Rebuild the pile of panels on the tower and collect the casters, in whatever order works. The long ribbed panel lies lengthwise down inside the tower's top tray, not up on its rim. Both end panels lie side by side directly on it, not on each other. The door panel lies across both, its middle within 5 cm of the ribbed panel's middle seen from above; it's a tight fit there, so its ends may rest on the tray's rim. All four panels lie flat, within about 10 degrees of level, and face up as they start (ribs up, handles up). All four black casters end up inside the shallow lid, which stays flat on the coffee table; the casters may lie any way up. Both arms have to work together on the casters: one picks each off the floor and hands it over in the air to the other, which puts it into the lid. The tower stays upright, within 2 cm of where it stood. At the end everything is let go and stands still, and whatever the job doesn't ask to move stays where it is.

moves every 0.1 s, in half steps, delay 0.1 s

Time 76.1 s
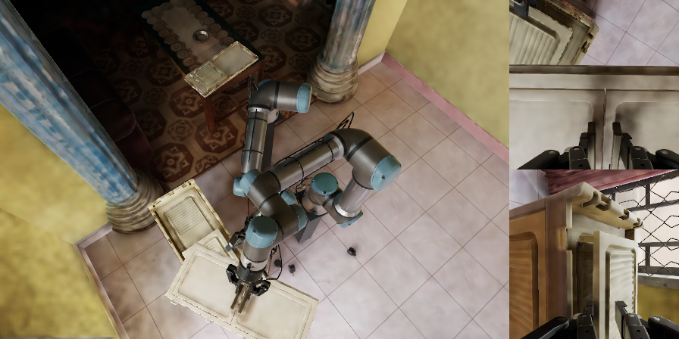C562 R475816332432557454452418468028 L489774285482591462590500457037

R540398527
R536390526
R526412519
R517440512
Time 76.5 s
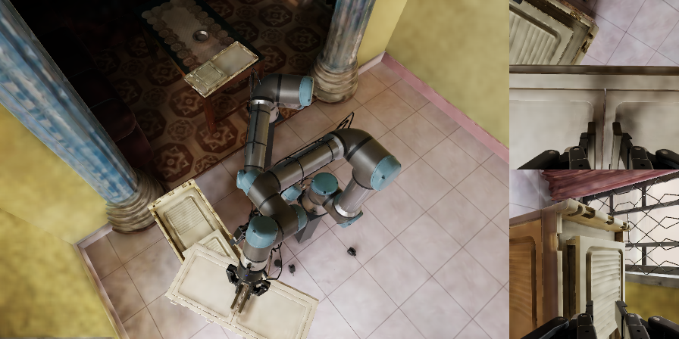C562 R479805335432558454452418468028 L489774285482591462590500457037

R510466507
R505482504
R503490503
R502494501
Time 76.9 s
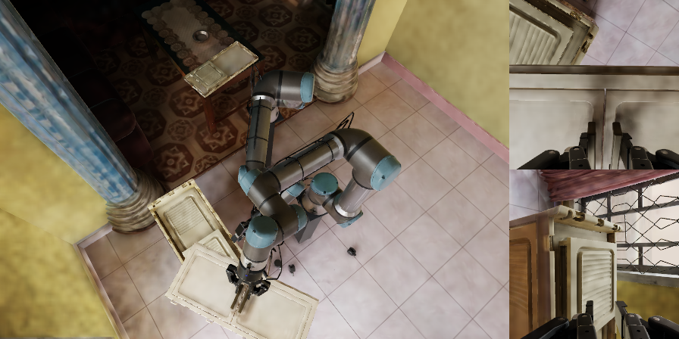C562 R480801336432558454452418468028 L489774285482591462590500457037

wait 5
R473498521501506498500
R398494573497524495500
R298490657493552487500
R309494648493548489500
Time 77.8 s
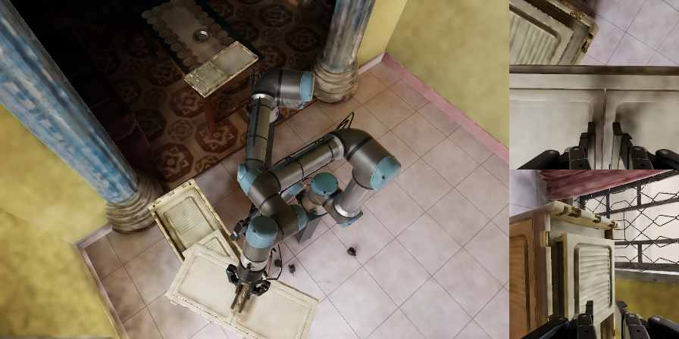C562 R474800340431558458449419471028 L489774285482591462590500457037

R246494730488572484500
R305498686491556489500
R357500644492542491500
R322502715489560488500
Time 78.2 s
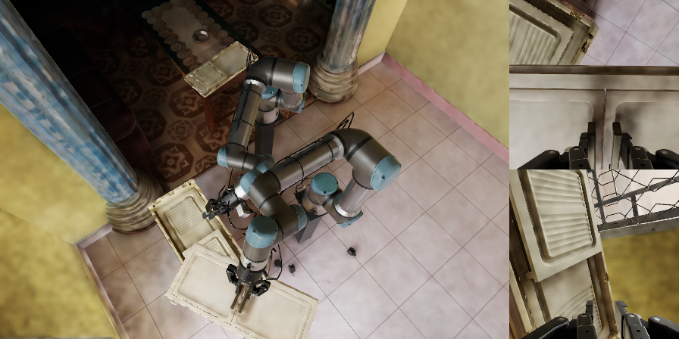C562 R445799365425561475439421490028 L489774285482591462590500457037

R364504673492548491500
R320508766487570488500
R364508715490556491500
R351514774486570491500
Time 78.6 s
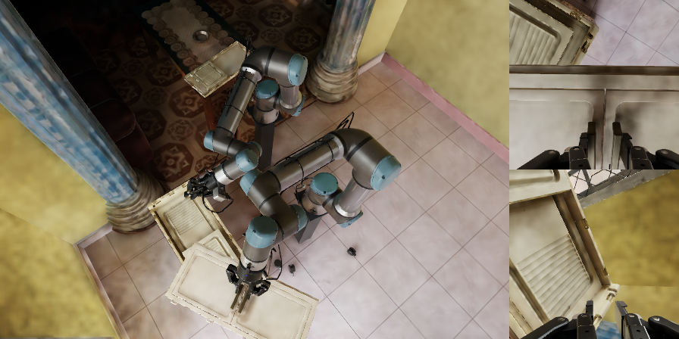C562 R428799387423563489436424507028 L489774285482591462590500457037

R394512710489554495500
R400516731489558495500
R426516697491550495500
R448514647493538496500
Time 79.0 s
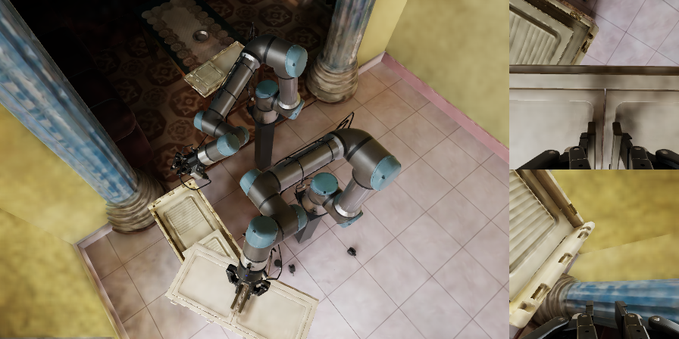C562 R415800414424565504438426526028 L489774285482591462590500457037

R468512597496524499500
R483508555498514499500
R491506529500506500500
R496504513
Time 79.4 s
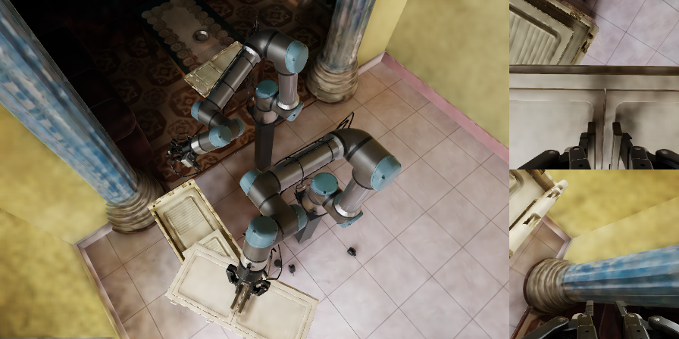C562 R411801426425566510440427533028 L489774285482591462590500457037

R498504508
R499502504
R499502504
hold
R490508512501504498500
R465526533499514497500
R427552572500528494500
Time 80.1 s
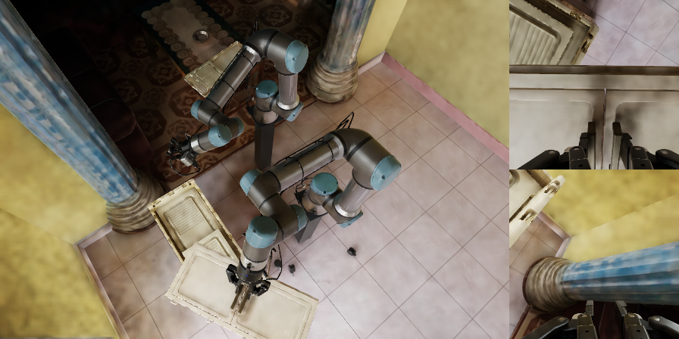C562 R410802427425566511441427534028 L489774285482591462590500457037

R385586621500544492500
R345620680502562488500
R369604656501552490500
R352626705501566490500
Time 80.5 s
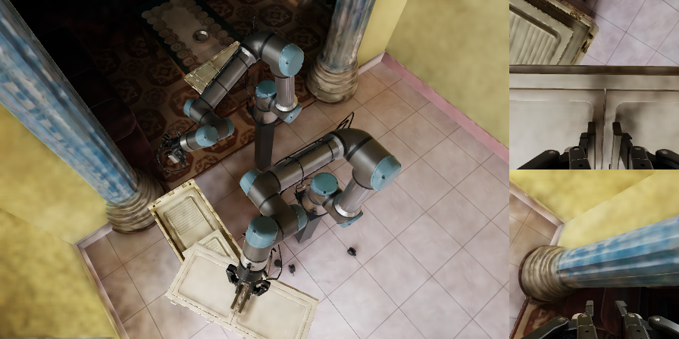C562 R396811442431568525446429545028 L489774285482591462590500457037

R393598659502550492500
R377624719503566490500
R408598674502552492500
R394630745501570490500
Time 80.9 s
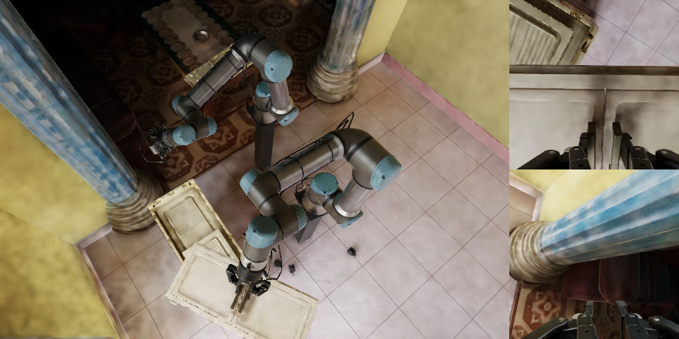C562 R381824464441570541456430557028 L489774285482591462590500457037

R423602694500556492500
R418636770501574490500
R444606713502558492500
R449638790503578490500
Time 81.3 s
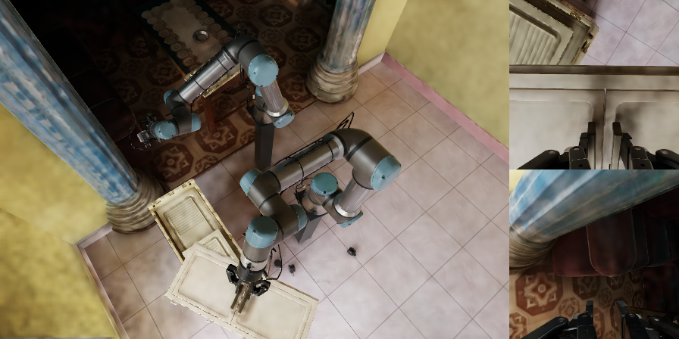C562 R371837491457572554470432567028 L489774285482591462590500457037

R469608727502560492500
R484638799503580490500
R497608732502562492500
R520636798505580491500
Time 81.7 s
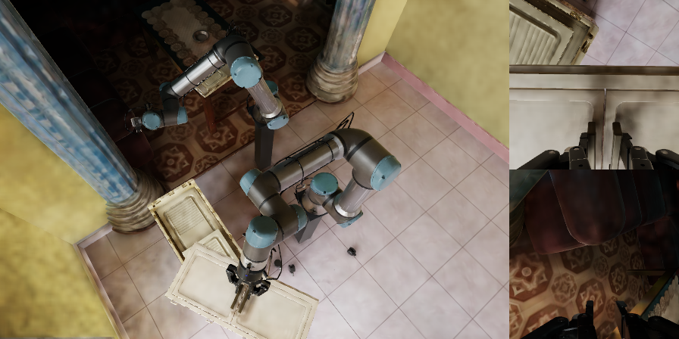C562 R366851522476572565488431572028 L489774285482591462590500457037

R524606730502562492500
R555630786505578491500
R551600719504560493500
R586622766505576491500
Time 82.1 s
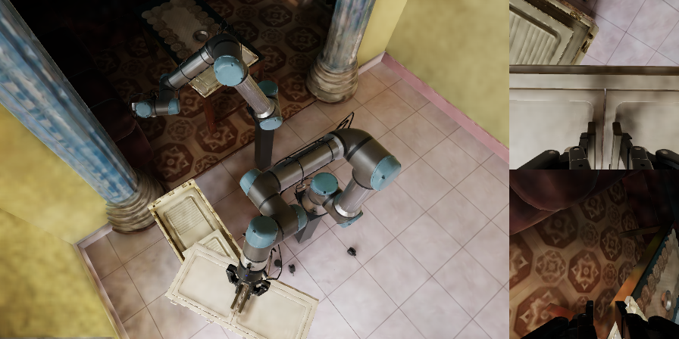C562 R370865553499572570508430571028 L489774285482591462590500457037

R573594701504558493500
R609612740505572491500
R589586679505554491500
R621600708505564491500
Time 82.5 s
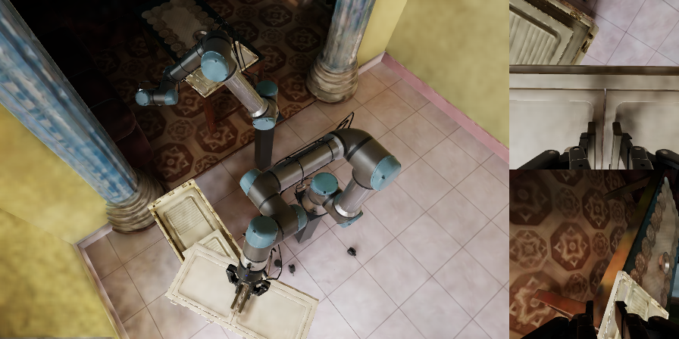C562 R381878583522570568526428565028 L489774285482591462590500457037

R648608716505570489500
R626588674505558491500
R642590670505560491500
R642584649505556491500
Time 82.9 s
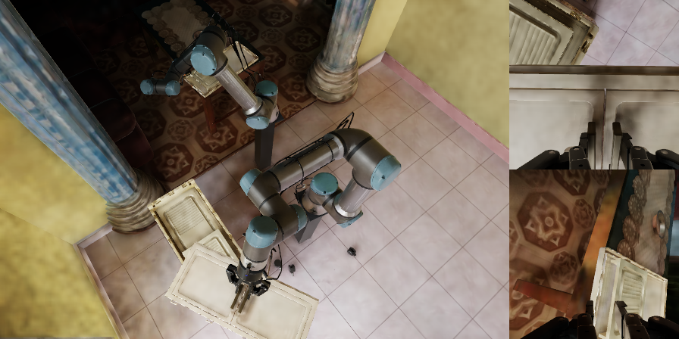C562 R394888603539567563538426556028 L489774285482591462590500457037

R637576631505552491500
R613560600502542492500
R580542567502528494500
R549526538501518496500
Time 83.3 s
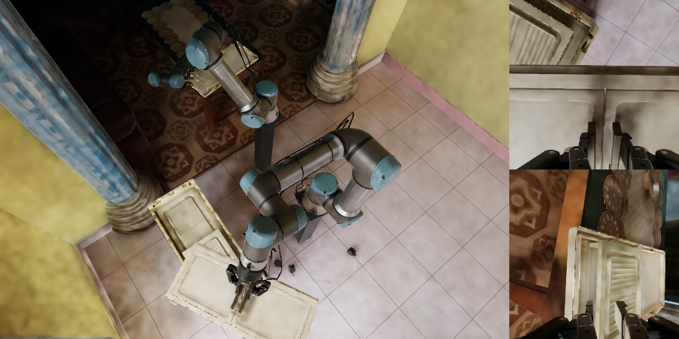C562 R409896618553565555546424546028 L489774285482591462590500457037

R528516519501508498500
R516510509
R510508503
R508506500
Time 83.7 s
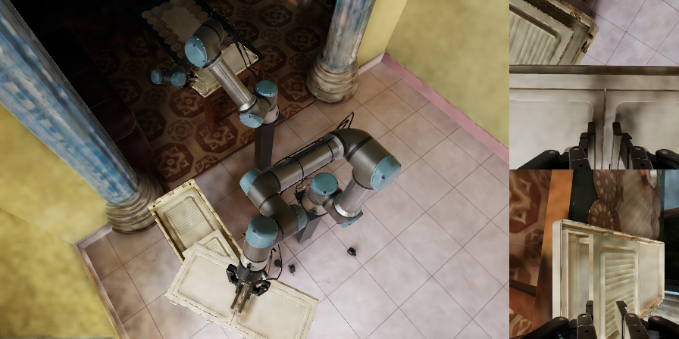C562 R411897620555564553547424544028 L489774285482591462590500457037

R506506500
R504506499
R504504499
R504504501
R493504502
R476506503499502497500
R467506504
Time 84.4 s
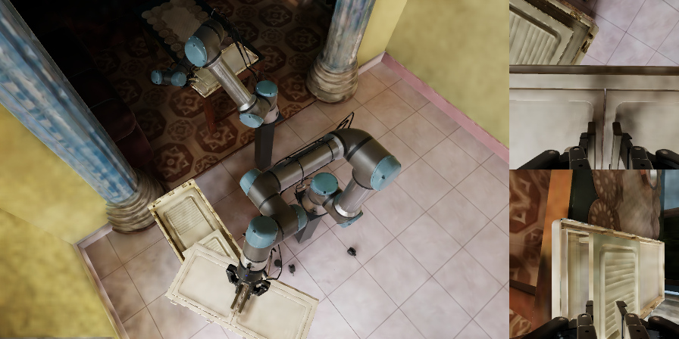C562 R411897621555564553547423544028 L489774285482591462590500457037

R470506503
R479504502
R487504500
R494504498
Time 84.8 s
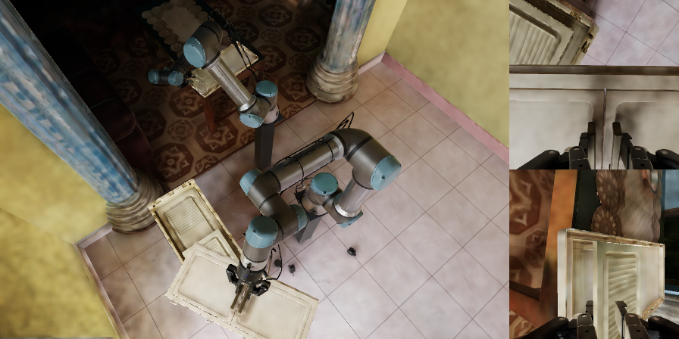C562 R408897621556564553547423544028 L489774285482591462590500457037

R498504499
R501504498
R501504498
R503504499
R503504499
R507514504
R512522508
R515530511
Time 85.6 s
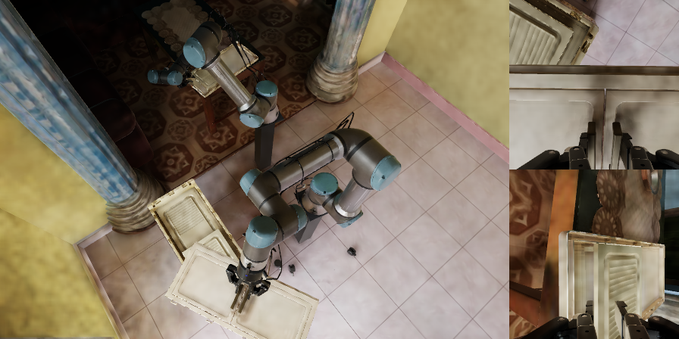C562 R407898621556564553547423544028 L489774285482591462590500457037

R521536515
R522538517
R524540518
R524538518
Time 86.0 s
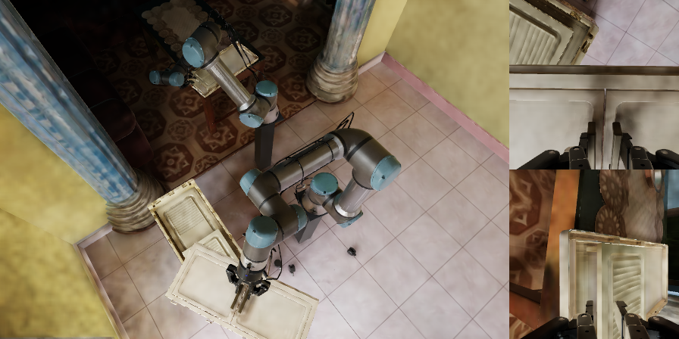C562 R409901623556564553547423544028 L489774285482591462590500457037

R526538519
R526532519
R527526521
R527520521
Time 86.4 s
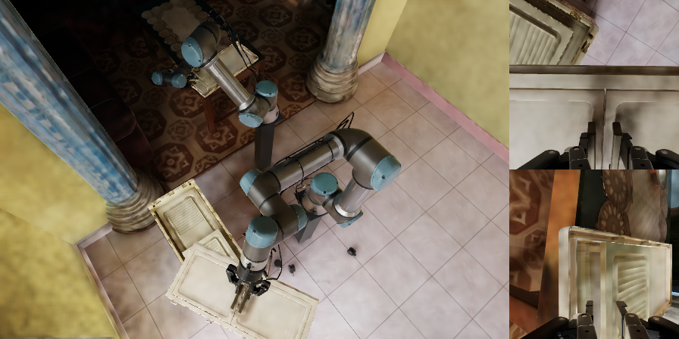C562 R412905625556564553547423544028 L489774285482591462590500457037

R529514522
R522510517
R517508512
R513502506
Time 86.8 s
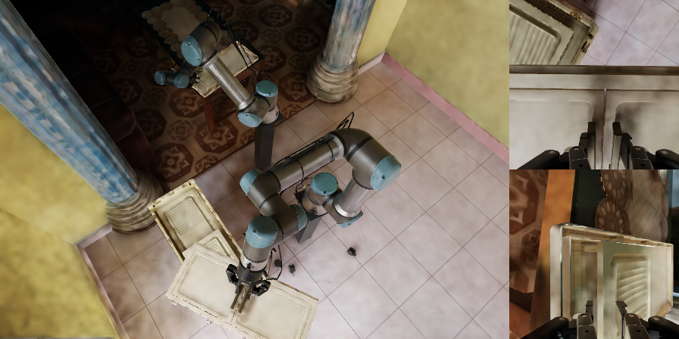C562 R414906628556564553547423544028 L489774285482591462590500457037

R510498503
R508494502500500500472
R506492502500500500472
R504492501500500500472
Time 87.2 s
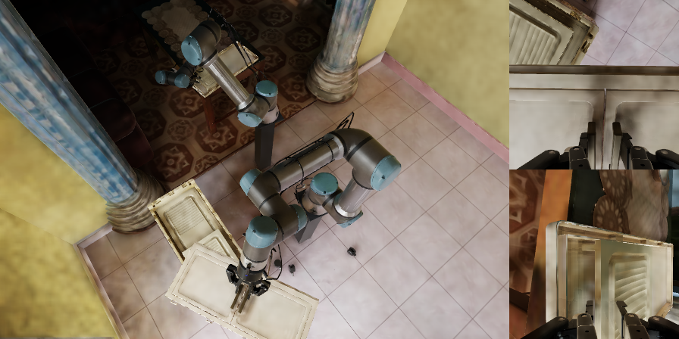C562 R415906628556564553547423544023 L489774285482591462590500457037

R504494501
R504494501500500500482
R504496501500500500483
R509482505503500497483
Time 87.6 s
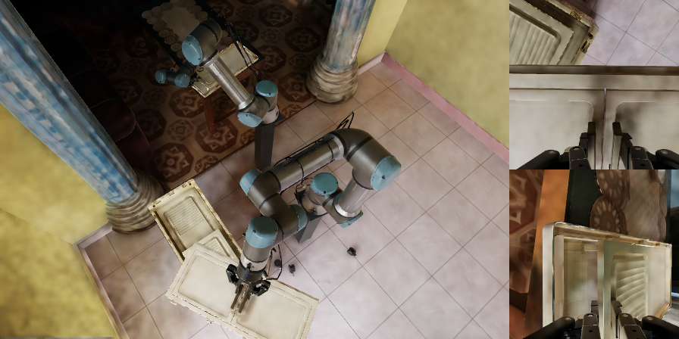C562 R415905628556564553547423544017 L489774285482591462590500457037

R512466508507500492490
R517452512510500488490
R521440515513500485490
R523430520513500485490
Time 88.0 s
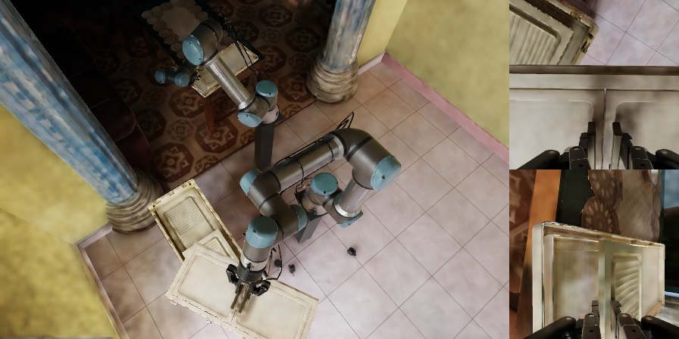C562 R417900630558560555543420541014 L489774285482591462590500457037

R526424525516500484485
R527406527516500482486
R527388527519500481487
R518364516519498481488
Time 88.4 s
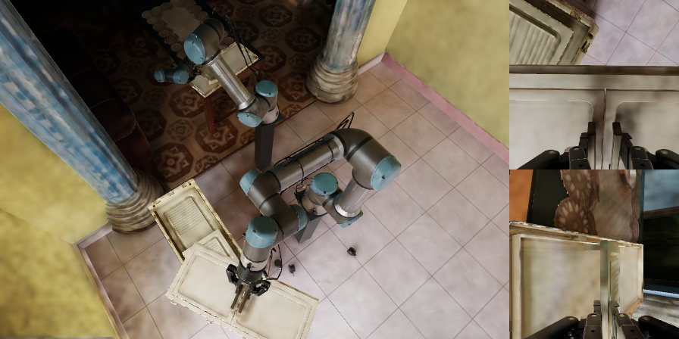C562 R420889633562551559537414535010 L489774285482591462590500457037

R508342507519496481490
R484338476514486488491
R463342451510476495491
R442352425503466503491
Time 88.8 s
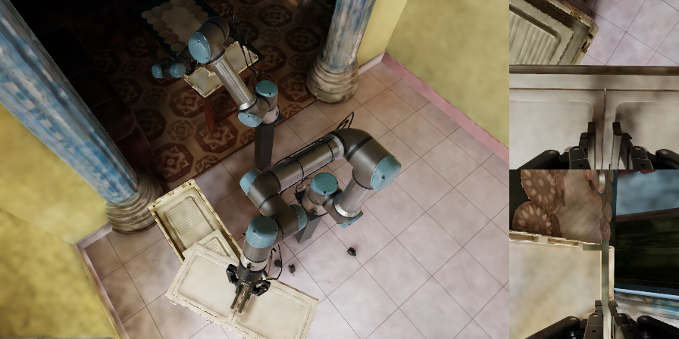C562 R419872632563544564531410531009 L489774285482591462590500457037

R429362406498458508491
R427370393495454511491
R443404415495462509491
R444406411495462511491
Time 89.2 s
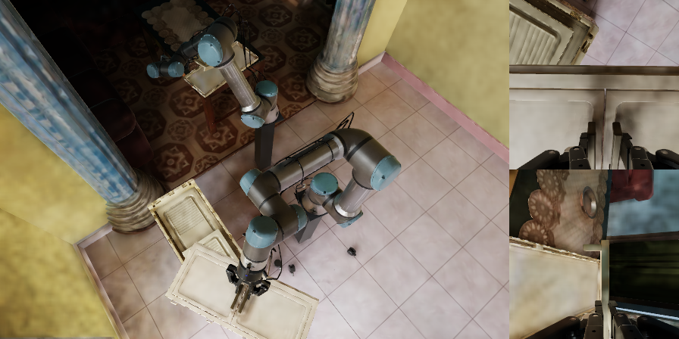C562 R411856621550546573528411537009 L489774285482591462590500457037

R448404406495458511491
R446394393495454511491
R447384381496450511491
R450380373496446511491
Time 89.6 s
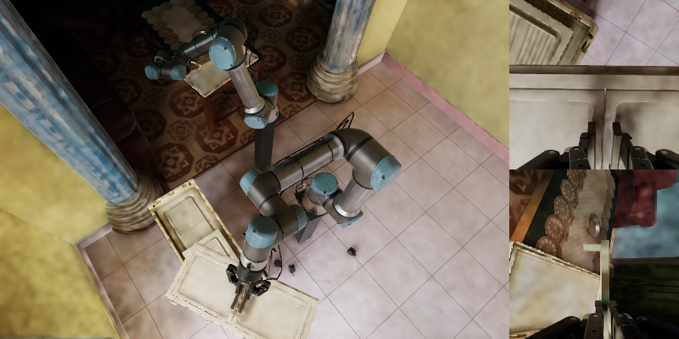C562 R404844610534550580525414543009 L489774285482591462590500457037

R464408401497458510491
R471406399497458510491
R477404394499456510491
R480392383499450510492
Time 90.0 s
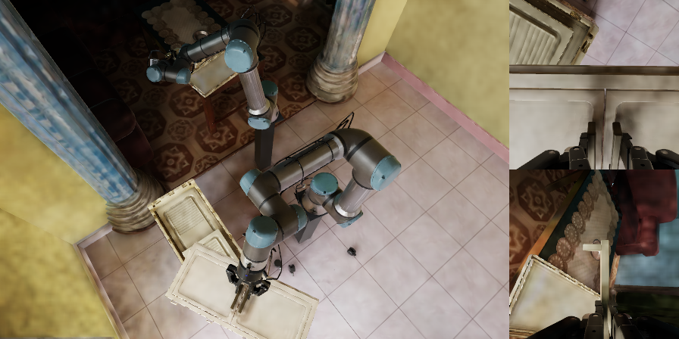C562 R399831597516552584520415549009 L489774285482591462590500457037

R484384371501446511491
R494378366503444511491
R499406395501456509491
R504406394503456509491
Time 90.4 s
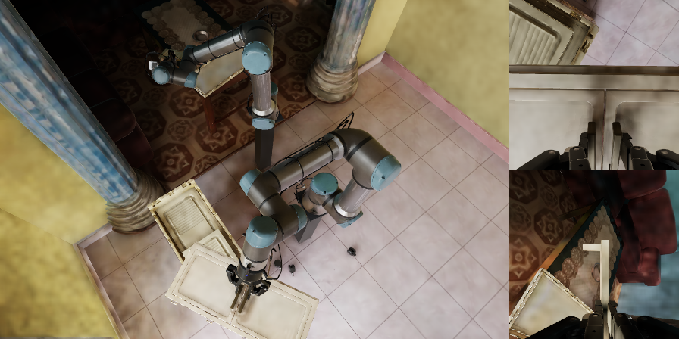C562 R397817581495552585513416552009 L489774285482591462590500457037

R513404393503454509491
R520394383505448510492
R531384374507444511491
R539380370509442511491
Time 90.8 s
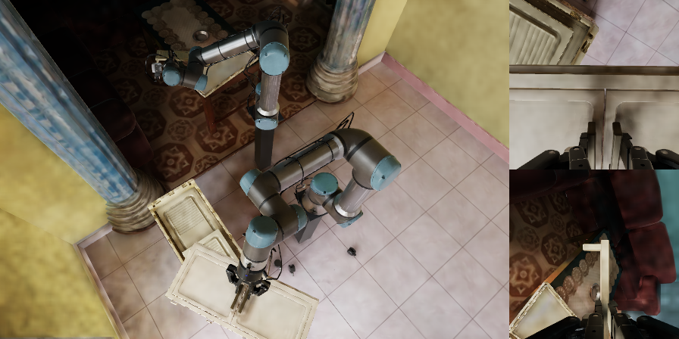C562 R399805568476550583506415552009 L489774285482591462590500457037

R534408399508454509491
R538408399509454511491
R542406398509452511491
R544408401509454511492
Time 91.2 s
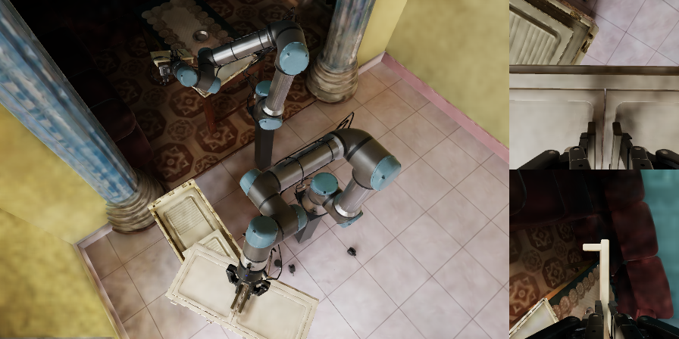C562 R404791554455545577499413549009 L489774285482591462590500457037

R544410405509456511491
R534434431508468509491
R524458455505478506491
R514478475503488503492
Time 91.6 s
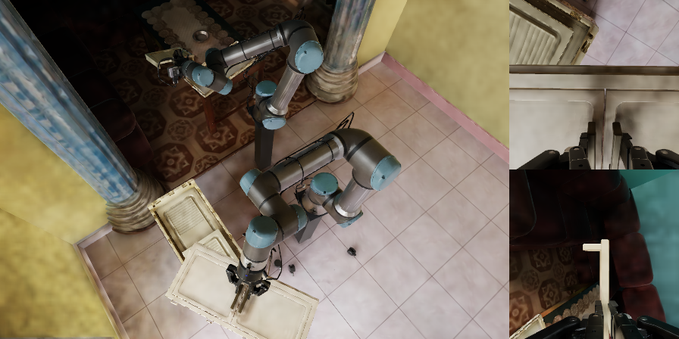C562 R408782545443541571495412546009 L489774285482591462590500457037

R508492488502494501492
R504498495
hold
hold
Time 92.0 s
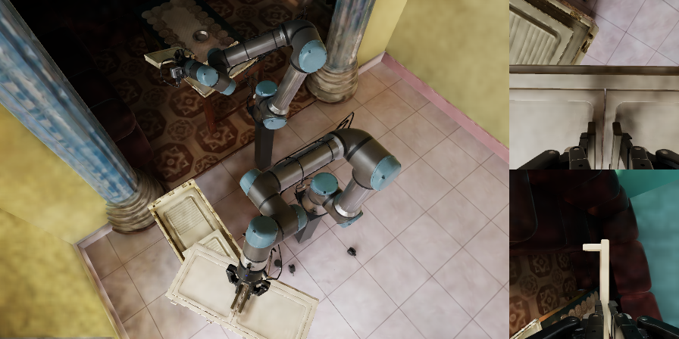C562 R408781543441540570494411546009 L489774285482591462590500457037

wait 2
R492502485500496500492
R469504444501482498492
R440508376503462499491
R410512292505440497491
R395518199509416499491
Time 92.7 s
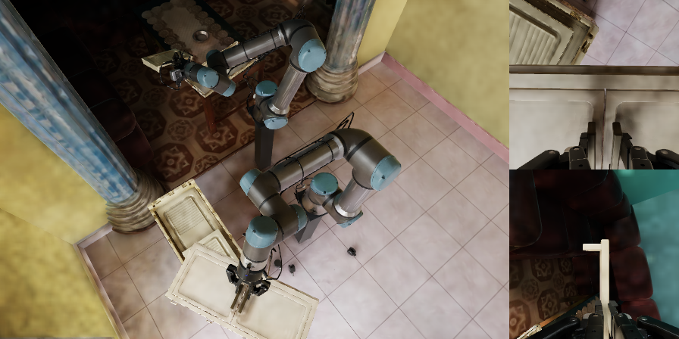C562 R402782531432540562488411543009 L489774285482591462590500457037

R416516241507430498491
R442512304504448499492
R457518250508436500491
R475530163511416504491
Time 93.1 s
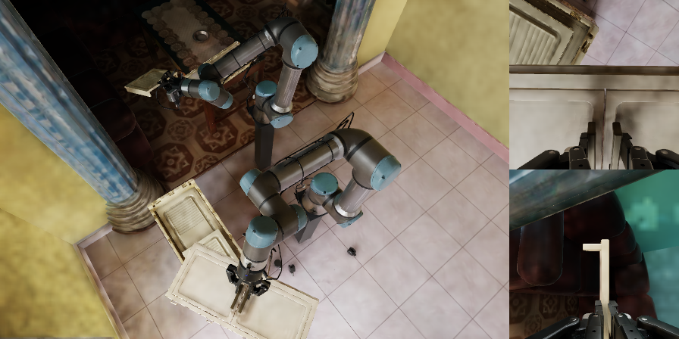C562 R394783505419539545477410537009 L489774285482591462590500457037

R484526204511426504492
R495522268508442502491
R528532211511430505491
R528526278509446505491
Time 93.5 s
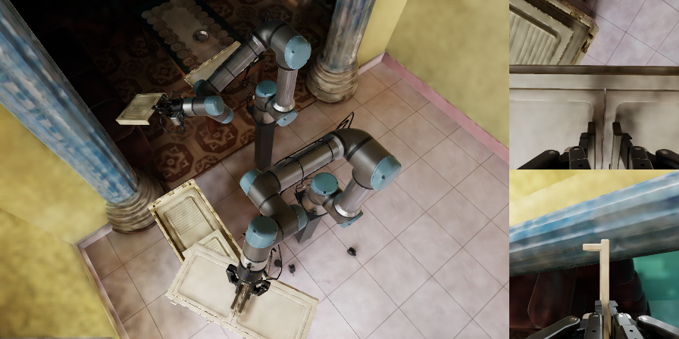C562 R392787471409536521469408525009 L489774285482591462590500457037

R572542183512424510491
R564534248510440509491
R616548176512422514491
R599538250509440511491
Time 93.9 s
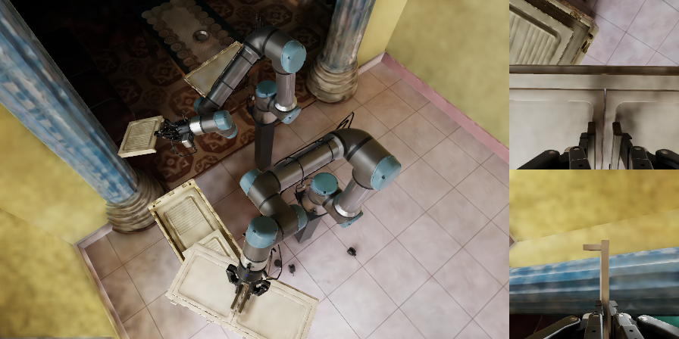C562 R399791438406533496467406512009 L489774285482591462590500457037

R652550202512426516491
R624540277508444513491
R669550247509434518491
R632540313506450514491
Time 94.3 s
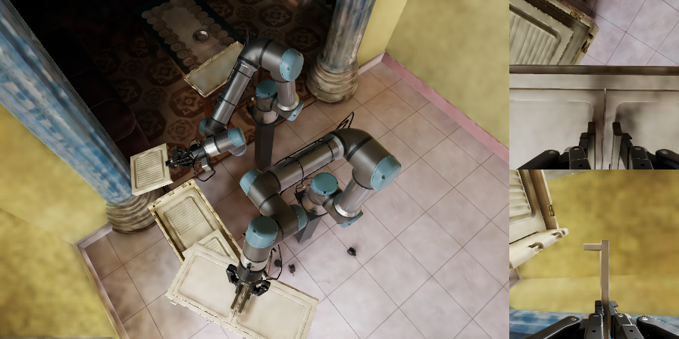C562 R415796406408528472471404499009 L489774285482591462590500457037

R663546300505444516492
R669546316505446516492
R651540344504454514492
R612530389503468509492
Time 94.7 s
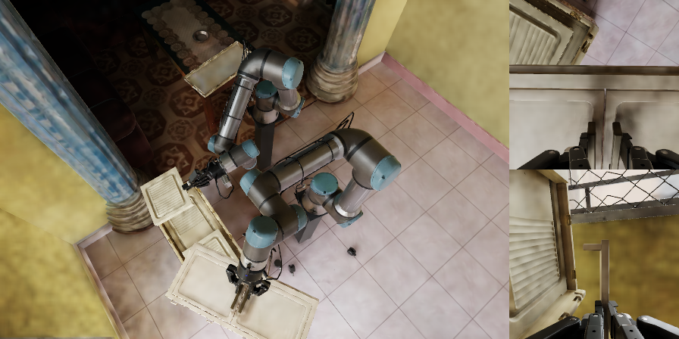C562 R434801383415523452479403491009 L489774285482591462590500457037

R572520432502480507492
R539512464501490504492
R519506481
R507504490
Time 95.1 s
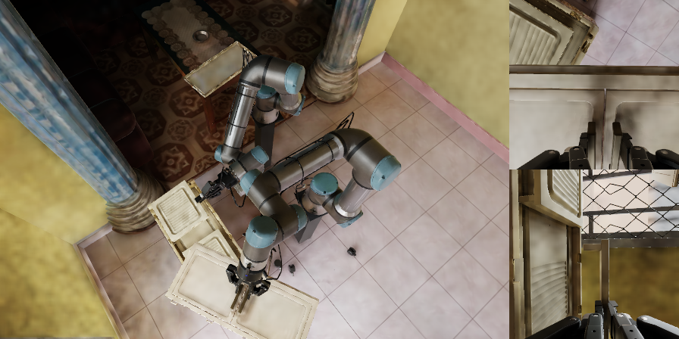C562 R442804375419521446483402488009 L489774285482591462590500457037

R504502495
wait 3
R504508493
R510516488
R514522483
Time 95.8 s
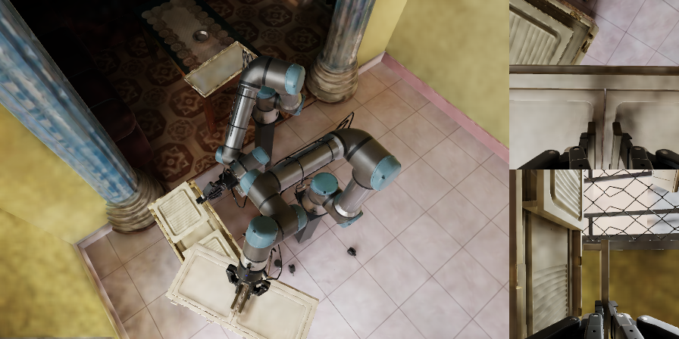C562 R443804374419521445483402488009 L489774285482591462590500457037

R516526482
R516532484
R512534487
R509538490
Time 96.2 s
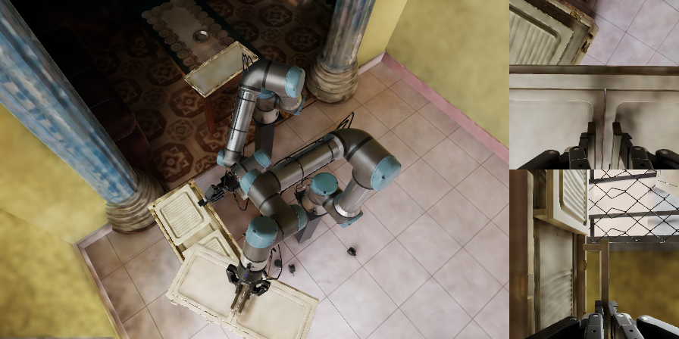C562 R445807372419521445483402488009 L489774285482591462590500457037

R506540494
R503542497
R501544498
R500538500504500493492
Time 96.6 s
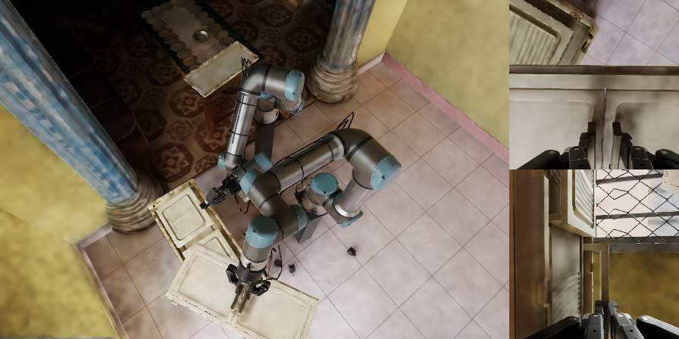C562 R446813371419520445483402489009 L489774285482591462590500457037

R500530500509500486492
R500522500515500479514
R499516502519500474500
R499514502519500472507
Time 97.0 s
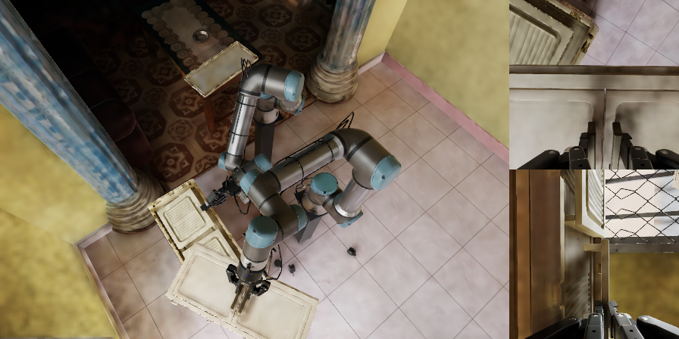C562 R446815371420527446478404485009 L489774285482591462590500457037

R499514502520500471506
R499512504520500469508
R499510502520500469500
R499508502520500469508
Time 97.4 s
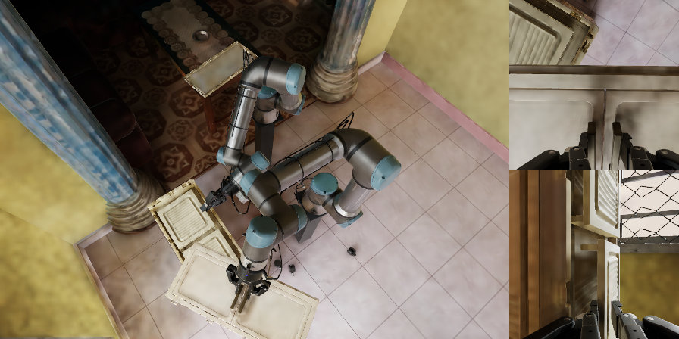C562 R446818371425543449464410475017 L489774285482591462590500457037

R499508502520500469510
R505504506517500474510
R510502509513500479508
R518492516509500486500
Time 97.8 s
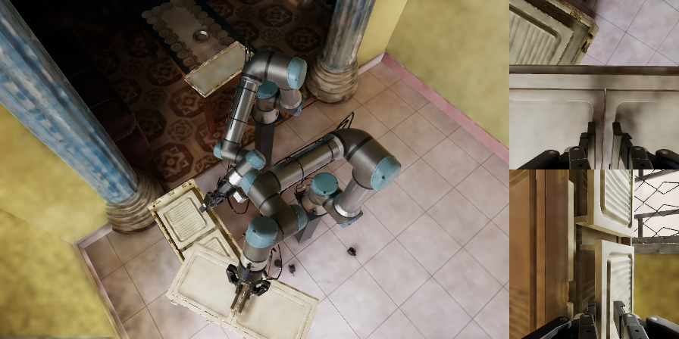C562 R446819371431554453455416469026 L489774285482591462590500457037

R523482520504500493500
R530446524503500497509
R538412527501500498508
R538396527501500498540
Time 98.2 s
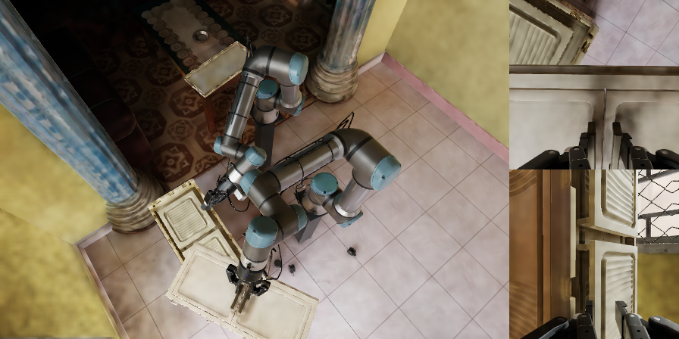C562 R449815374432557454453418468028 L489774285482591462590500457037

R536386526500500500540
R526410519500500500539
R517438514500500500536
R508464507500500500525
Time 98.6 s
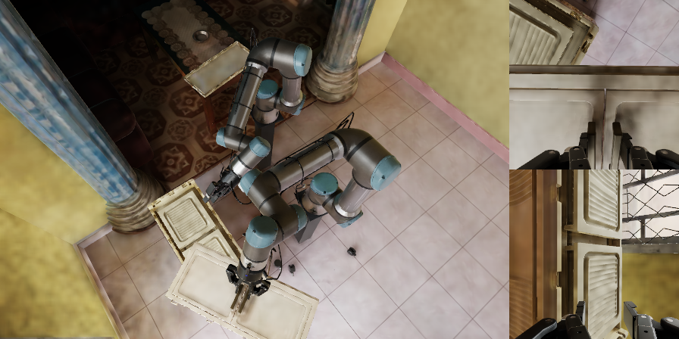C562 R453803376432558454453418467062 L489774285482591462590500457037

R505480504500500500510
R501490503
R502494501
R500496500
